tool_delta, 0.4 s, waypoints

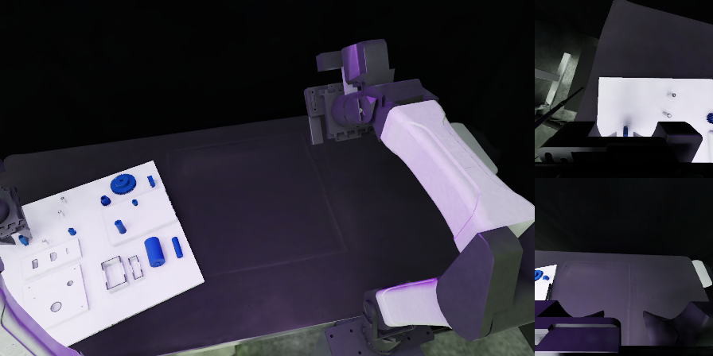R 130 497 517, -19 67 71, 97 1 25, 73. L -542 688 387, -20 91 36, 88 0 48, 31. Camera 719, 0 78 63, 100 0 0

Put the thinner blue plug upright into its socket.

R500500500 L501501499500500500469
